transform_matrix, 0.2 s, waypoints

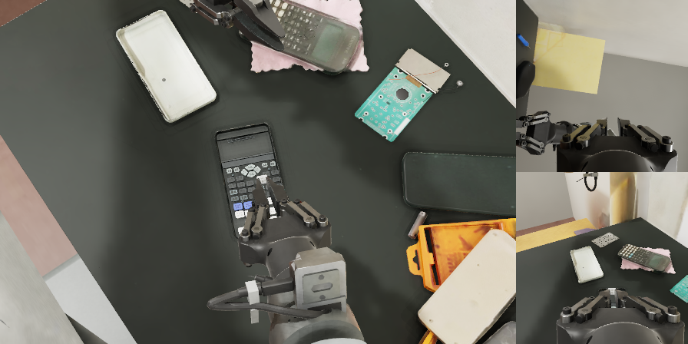R 309 -7 184, 30 76 -58, 92 -40 -5, 10. L 359 46 373, 4 -99 15, 15 15 98, 17. Camera 143 -227 949, 21 29 -94, 81 -58 0
right matrix: 0.270 0.915 0.299 0.309 0.515 -0.400 0.759 -0.007 0.814 -0.051 -0.579 0.184; gripper: 0.010
left matrix: 0.988 0.152 0.035 0.359 0.012 0.152 -0.988 0.046 -0.156 0.977 0.148 0.373; gripper: 0.017

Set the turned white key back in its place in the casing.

right matrix: 0.313 0.915 0.256 0.299 0.649 -0.403 0.645 0.013 0.693 -0.036 -0.720 0.134; gripper: 0.005
left matrix: 0.989 0.147 0.033 0.359 0.012 0.140 -0.990 0.046 -0.150 0.979 0.137 0.373
